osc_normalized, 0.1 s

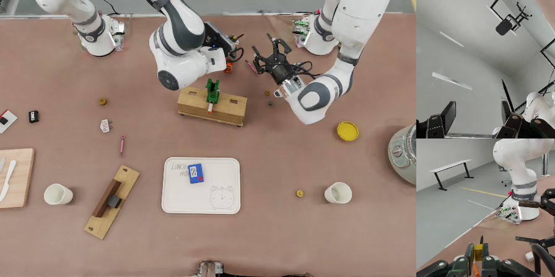R 203 87 277, -73 56 -39, 66 73 -19, 11. L 195 193 257, -81 -54 22, 27 -68 -68, 60. Camera 852 20 1050, -33 -2 -94, -1 100 -2

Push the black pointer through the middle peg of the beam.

[0.065, -0.125, 0.022, 0.032, -0.040, 0.125, 1.00, -0.044, 0.002, 0.020, -0.078, -0.105, -0.049, -0.42]
